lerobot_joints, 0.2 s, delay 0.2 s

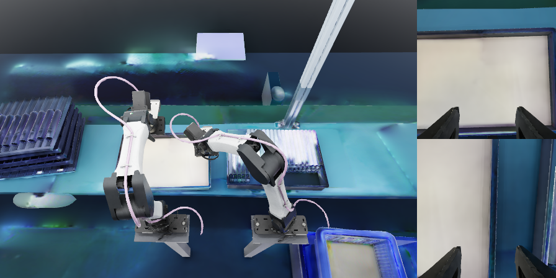R joints 48 117 76 -32 17 42, 325 60 202, 40 2 -92, 6 -100 1, 39. L joints 7 79 69 -51 3 6, 337 259 368, 48 -1 -88, 0 -100 1, 41. Camera -185 26 1155, 51 2 -86, 2 -100 -2
{"right_j1.pos": 48.0, "right_j2.pos": 117.2, "right_j3.pos": 76.0, "right_j4.pos": -32.0, "right_j5.pos": 16.5, "right_j6.pos": 42.0, "right_grip.pos": 44, "left_j1.pos": 6.6, "left_j2.pos": 78.9, "left_j3.pos": 68.5, "left_j4.pos": -50.8, "left_j5.pos": 3.5, "left_j6.pos": 5.6, "left_grip.pos": 45}

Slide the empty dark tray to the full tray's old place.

{"right_j1.pos": 48.0, "right_j2.pos": 117.2, "right_j3.pos": 75.8, "right_j4.pos": -31.4, "right_j5.pos": 16.8, "right_j6.pos": 41.5, "right_grip.pos": 45, "left_j1.pos": 6.6, "left_j2.pos": 78.9, "left_j3.pos": 68.5, "left_j4.pos": -50.8, "left_j5.pos": 3.5, "left_j6.pos": 5.6, "left_grip.pos": 45}
